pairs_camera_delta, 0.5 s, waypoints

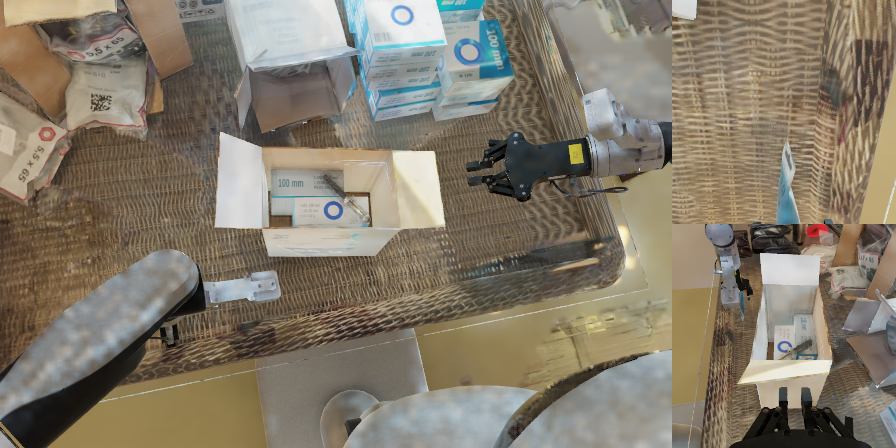R 191 -69 636, -93 12 34, -4 -97 24, 13. L -278 152 770, -31 28 91, 24 95 -22, 60. Camera 855, 12 -24 -96

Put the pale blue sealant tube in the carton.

R: position x=+0 y=+0 z=+0 rotation rx=+0.1 ry=+0.0 rz=+0.0 grip=-1 | L: position x=-3 y=+3 z=+25 rotation rx=-0.2 ry=-0.2 rz=+0.9 grip=+1
